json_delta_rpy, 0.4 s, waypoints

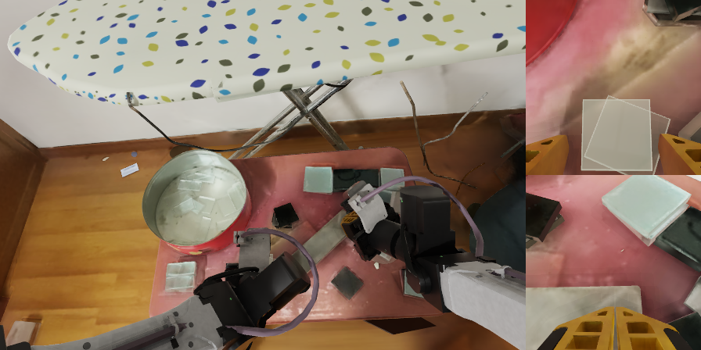R 358 -53 41, 48 59 -65, 77 -63 0, 0. L 234 114 19, 54 11 -83, 19 -98 0, 59. Camera 108 20 621, 49 18 -85, 20 -98 -10

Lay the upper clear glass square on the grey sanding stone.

{"right": {"position": {"x": 0.2, "y": 0.0, "z": 0.2}, "rotation": {"roll": 0.0, "pitch": -0.1, "yaw": 0.0}}, "left": {"position": {"x": -1.0, "y": 1.0, "z": -3.3}, "rotation": {"roll": 0.5, "pitch": 0.6, "yaw": 0.0}, "grip": 0.62}}
